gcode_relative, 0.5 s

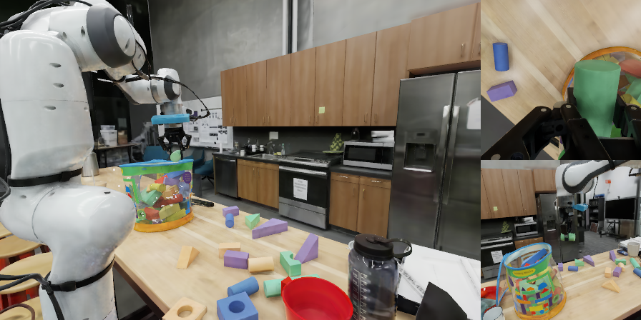R 504 249 327, 4 -1 -100, -58 82 -3, 37. Camera -178 -470 452, 85 51 -15, 51 -86 -3

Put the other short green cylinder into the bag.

G91 G1 X19.9 Y117.0 Z0.1 A-0.1 B0.0 C-0.2 S0.1
